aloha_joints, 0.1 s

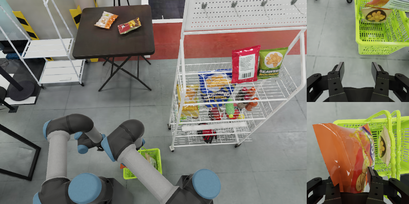R joints -135 2 82 -166 -97 48, 309 203 384, 0 -17 -98, -5 -98 17, 39. L joints -162 16 71 -156 -126 112, 436 383 314, -8 -65 -76, -99 0 11, 48. Camera -107 -43 1907, 53 0 -85, -3 -100 -2
[-2.826, 0.273, 1.245, -2.730, -2.199, 1.961, 0.56, -2.363, 0.029, 1.425, -2.899, -1.693, 0.835, 0.46]

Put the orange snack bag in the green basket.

[-2.826, 0.273, 1.245, -2.730, -2.199, 1.961, 0.56, -2.363, 0.035, 1.424, -2.900, -1.695, 0.835, 0.46]
